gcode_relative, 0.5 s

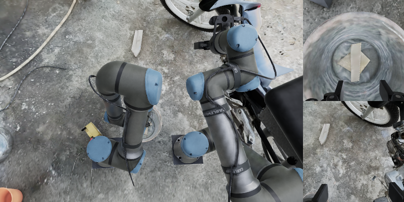R 379 -277 814, 50 1 -87, 2 -100 0, 88. L 211 28 246, -1 12 -99, 91 41 4, 55. Camera -118 -3 1587, 32 -3 -95, -4 -100 1

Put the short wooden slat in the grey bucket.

M2
